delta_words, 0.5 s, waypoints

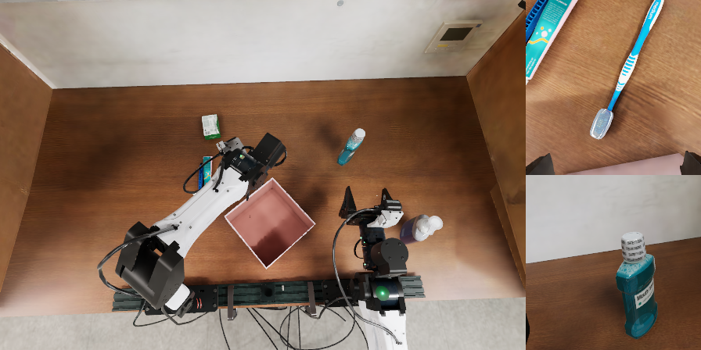R 267 709 225, 1 8 100, 99 13 -2, 95. L -66 752 294, -21 90 39, 86 -3 52, 66. Camera 911, 0 93 36, 100 0 0

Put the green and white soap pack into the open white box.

R right 0 L left 80 down 30 away 138 tipnear 3 cw 16 tipleft 1 open 20
